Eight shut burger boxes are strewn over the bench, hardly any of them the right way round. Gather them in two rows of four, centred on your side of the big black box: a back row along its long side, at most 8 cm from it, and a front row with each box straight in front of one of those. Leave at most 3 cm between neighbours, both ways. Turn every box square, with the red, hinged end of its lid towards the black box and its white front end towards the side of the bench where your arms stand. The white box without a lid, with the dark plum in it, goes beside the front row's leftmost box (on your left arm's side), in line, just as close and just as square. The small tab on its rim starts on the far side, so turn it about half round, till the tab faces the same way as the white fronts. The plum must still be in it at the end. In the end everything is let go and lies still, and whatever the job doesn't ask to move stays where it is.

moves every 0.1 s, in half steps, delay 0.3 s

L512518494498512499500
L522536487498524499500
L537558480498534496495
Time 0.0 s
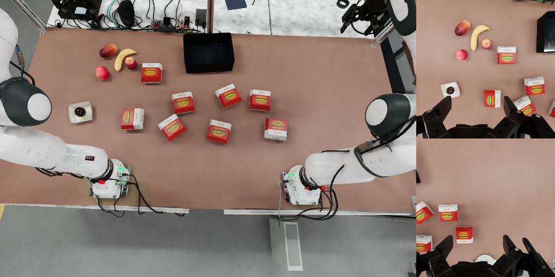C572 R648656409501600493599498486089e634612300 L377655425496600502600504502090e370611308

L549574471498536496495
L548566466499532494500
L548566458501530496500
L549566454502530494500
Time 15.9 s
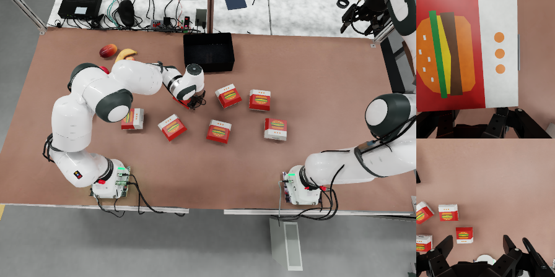C572 R648656409501600493599498486089e634612300 L484780393499600501569501573059e414638333

L439482478500560497500
L439482482500560497500
L439482482498560499500
L441482486498560499500
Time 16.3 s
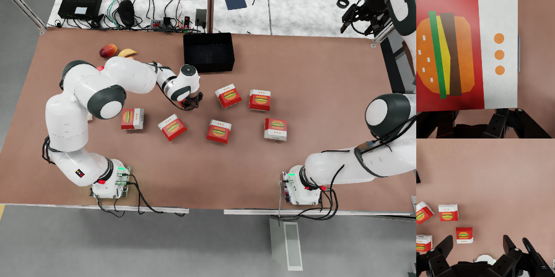C572 R648656409501600493599498486089e634612300 L477780391499600500587501550059e409635334

L440482491500560497500
L444482496501560498500
L445482497501560498500
L447482498501560498500
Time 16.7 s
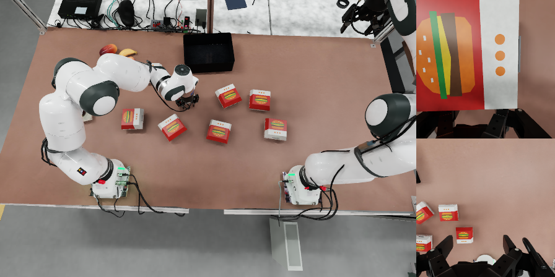C572 R648656409501600493599498486089e634612300 L470780391499600499597501524059e405633335

L450482500500560497500
L461482506500546497500
L472482511500534497500
L474482515501536498500
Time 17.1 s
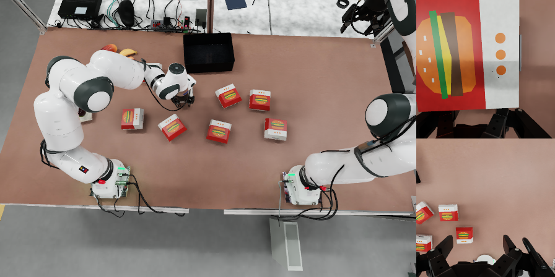C572 R648656409501600493599498486089e634612300 L464780393499600500600501495059e401632336

L474482515501544498500
L472484521501552498500
L471484526500556497500
L472484531498558499500
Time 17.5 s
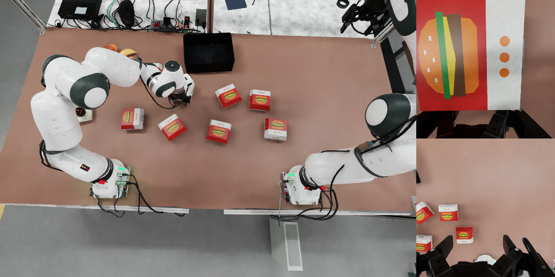C572 R648656409501600493599498486089e634612300 L460780397499600500597501477059e397632338

L475486534498558499500
L480488537500558500500
L486492539498560499500
L493496540498560499500
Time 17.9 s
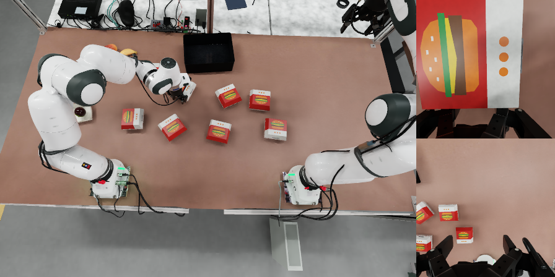C572 R648656409501600493599498486089e634612300 L455779401500600500588501453059e394632340

L496496542498560499500
L501498543498560499500
L504496545497560500500
L508496546497560500500
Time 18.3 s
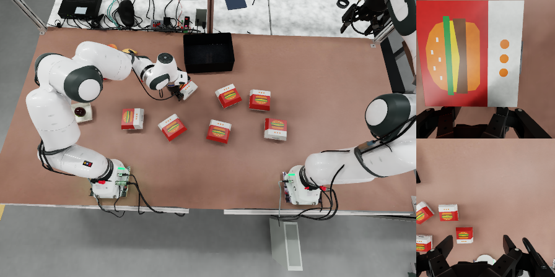C572 R648656409501600493599498486089e634612300 L452778407499600501571501430059e391633343

L513496547497560498500
L514496532497542498500
L514498528497540498500
L514496525498538499500
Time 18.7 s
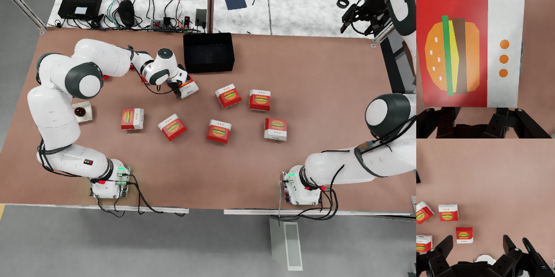C572 R648656409501600493599498486089e634612300 L451778414499600501549502413059e389636346

L517494525498538499500
L514492518497528498500
L514494515497526498500
L514494515497526498500
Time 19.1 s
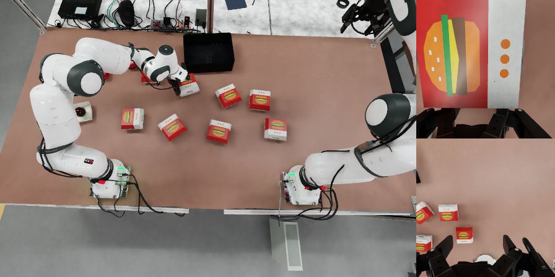C572 R648656409501600493599498486089e634612300 L452779419499600501531501405059e388639349

L515494516498528499500
L515492516498528499500
L515492516497526498500
L513492509497520498500
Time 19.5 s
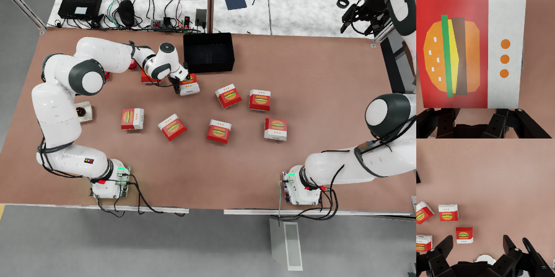C572 R648656409501600493599498486089e634612300 L453779422499600501520501402059e388641351

L511492505497514498500
L509494502498510496500
L508492499498508496500
L508492499500506497500e496498499
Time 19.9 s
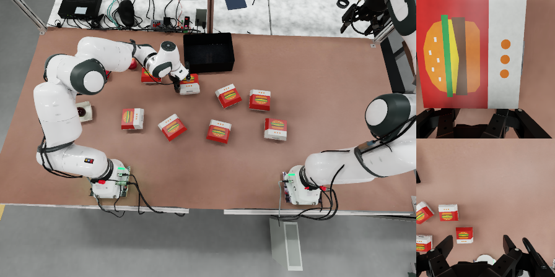C572 R648656409501600493599498486089e634612300 L454779424499600501511501401059e388642352

L508492499500506497500e496498499
L508492499500506497500
L508492499500506497500
L508492499500506497500
L508492499500506497500
L508492499
L507492498
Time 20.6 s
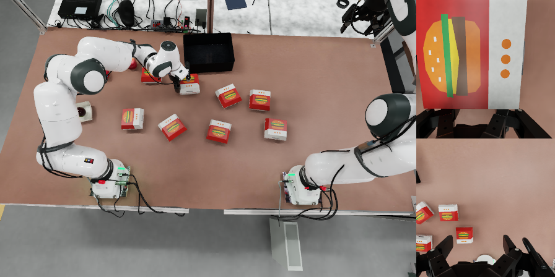C572 R648656409501600493599498486089e634612300 L454779424499600500510501400059e388643353

L505494496
L502496497
L500496497
L498496499
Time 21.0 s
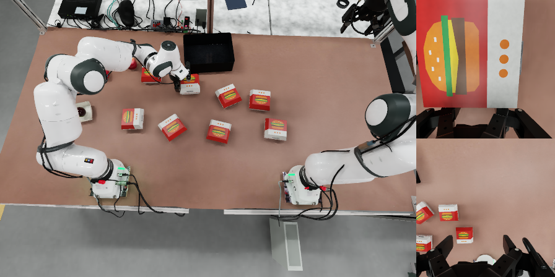C572 R648656409501600493599498486089e634612300 L455779424499600501507501400059e388643353

L498496499
L498496499
L498496499
L498496499
L497498498
L497498498
L498500496
L498500496
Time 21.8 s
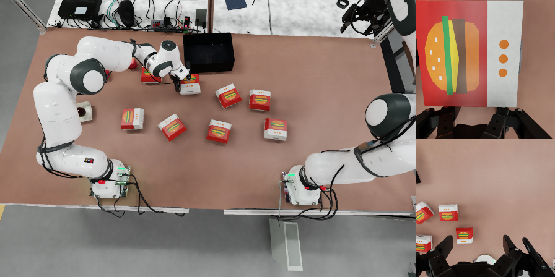C572 R648656409501600493599498486089e634612300 L455778424500600501507501400059e388643353

L498500496
R481514499501508498500 L513500499499502502500
R462528497503514500500 L528500503499506502500
R439546495504518498500 L546500504499506502500
R423556490506520499500 L559504504
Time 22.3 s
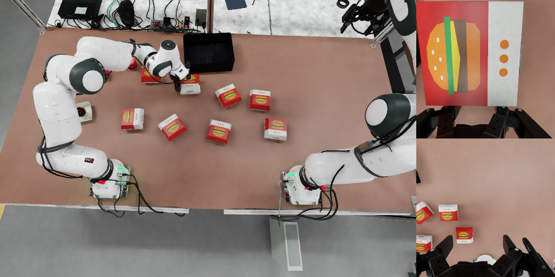C572 R648656409501600493599498486089e634612300 L455778424500600501507501400059e387643353

R421552482506518499500 L562508503
R422552475507518500494 L560510499
R421550472507518500494 L554512497499496502500
R420554471506518502494 L550510497499490502500
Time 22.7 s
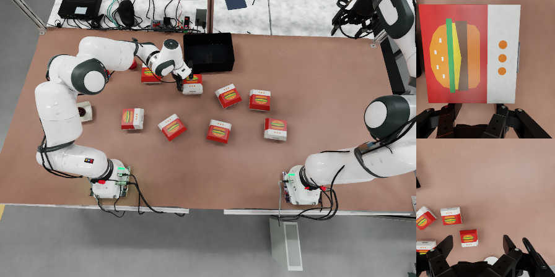C572 R640663411501600493598497478089e633611299 L460777425501600501504500400059e389644353

R437540474506514502500 L537510497498490503500
R436542475506514502500 L531508498498490503500
R434544479508514503500 L527508500498492503500
R424552479508516503500 L527508500500492503500
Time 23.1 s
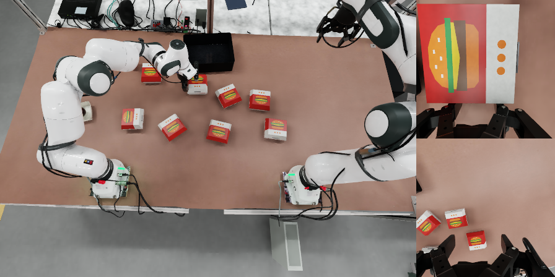C572 R629671409502600494596496471084e631610295 L467777424501600500503500400059e392647354

R435540480506514505500 L523508499500492503500
R434542479505514504500 L518508499500492503500
R431542479505516504500 L511508498500494503500
R424548479508518503500 L508508499499494504500
